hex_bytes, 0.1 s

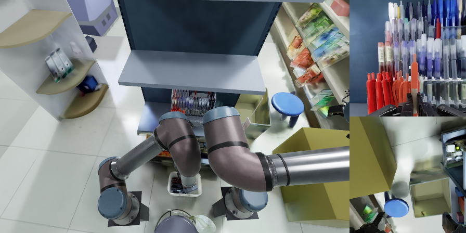R 668 566 374, 19 88 44, -93 1 38, 87. L 37 892 606, 2 7 100, 100 4 -3, 8. Camera 998, -2 82 57, 100 2 0

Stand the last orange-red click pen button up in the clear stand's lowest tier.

8008008008008008000057CD803804800800800FFF
